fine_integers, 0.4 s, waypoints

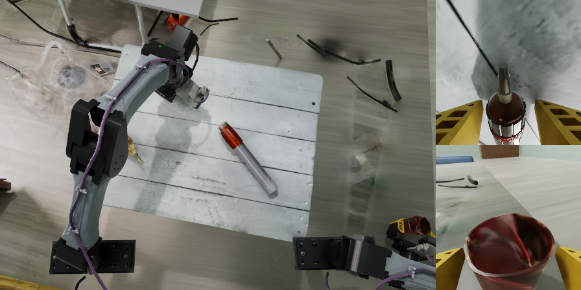R 60 -660 -213, 88 -44 -16, -45 -89 -1, 89. L 470 109 16, 21 5 -98, -80 58 -15, 49. Camera 49 -2 883, 27 -1 -96, -1 -100 1
6036,-66040,-21254,21301,-5141,18133,8940,46993,10944,1646,-13557,25976,-813,4887

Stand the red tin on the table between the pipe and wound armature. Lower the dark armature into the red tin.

6086,-65963,-21253,21301,-5024,18139,5208,47182,10896,1967,-13550,25958,-847,1783
